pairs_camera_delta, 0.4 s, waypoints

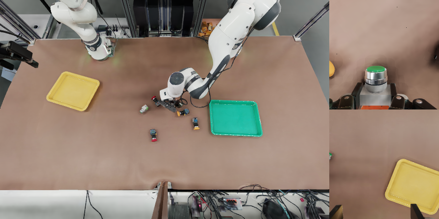R -504 -155 493, 4 25 97, -100 8 2, 84. L 64 -35 991, 2 34 94, -82 -53 20, 36. Camera 939, -2 -34 -94

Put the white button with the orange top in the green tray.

L: position x=+6 y=-20 z=-60 rotation rx=+0.1 ry=+0.0 rz=+0.0 grip=-36
